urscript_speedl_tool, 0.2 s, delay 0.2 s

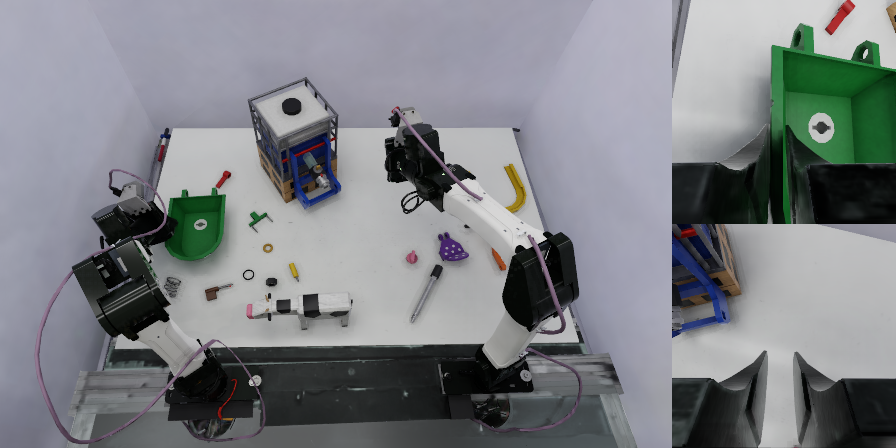R 152 767 637, -25 52 82, 96 1 28, 19. L -412 917 556, 9 48 87, 93 -36 10, 9. Camera 981, 2 86 52, 100 -2 0

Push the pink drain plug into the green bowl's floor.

speedl(in_tool([0.000, 0.000, 0.000, 0.00, 0.00, 0.00]), a=5) # right
rq_move(202) # right
speedl(in_tool([0.002, 0.000, -0.001, 0.00, 0.00, 0.00]), a=5) # left
rq_move(255) # left
